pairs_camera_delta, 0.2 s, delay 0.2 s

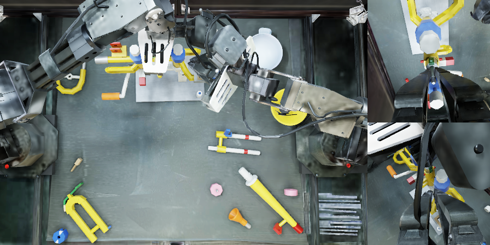R 20 -124 561, -74 -37 56, 53 -83 15, 0. L -62 -162 599, -2 7 100, -2 100 -7, 6. Camera 857, 2 -8 -100

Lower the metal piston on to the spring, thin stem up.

R: position x=+0 y=+0 z=+0 rotation rx=+0.0 ry=+0.1 rz=+0.0 | L: position x=+1 y=+0 z=-2 rotation rx=+0.7 ry=-1.8 rz=-23.6 grip=-6
